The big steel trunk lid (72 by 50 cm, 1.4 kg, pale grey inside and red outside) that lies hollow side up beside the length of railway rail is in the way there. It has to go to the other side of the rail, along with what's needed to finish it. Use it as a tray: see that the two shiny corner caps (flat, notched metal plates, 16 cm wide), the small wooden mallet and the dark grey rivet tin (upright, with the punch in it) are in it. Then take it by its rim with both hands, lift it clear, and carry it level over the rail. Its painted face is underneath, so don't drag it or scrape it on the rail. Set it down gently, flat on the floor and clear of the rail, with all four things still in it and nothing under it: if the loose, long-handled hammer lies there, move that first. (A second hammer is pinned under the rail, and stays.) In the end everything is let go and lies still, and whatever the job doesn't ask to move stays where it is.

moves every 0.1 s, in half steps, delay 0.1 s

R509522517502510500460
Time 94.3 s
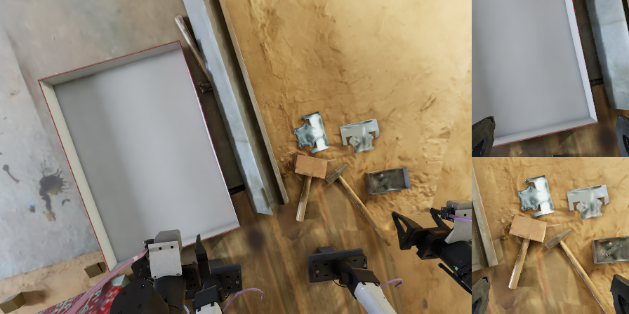C596 R616628209497587549600500506090 L478631195499592540599497510090

R518544531504520500460
R525562546506528498469
R532558556512534497489
R532550564516536495495
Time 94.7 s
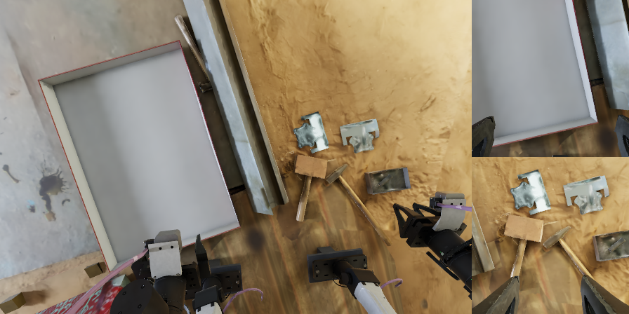C596 R619637211500589546600501497042 L478631195499592540599497510090

R533548568518536495500
R533552572516536495500
R533552570516536495500
R533552570516538495500
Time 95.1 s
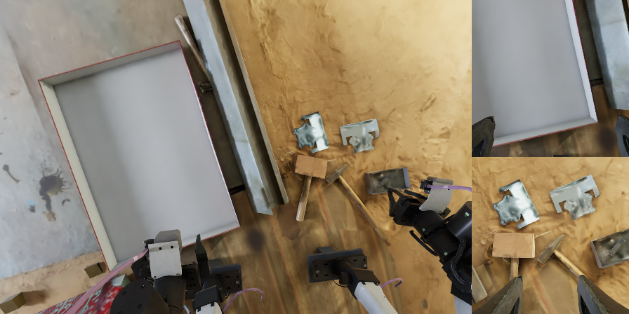C596 R623648219510587548598499481040 L478631195499592540599497510090

R533552570516538495500
R535552569516538495500
R535554567517538493500
R535554567517538493500
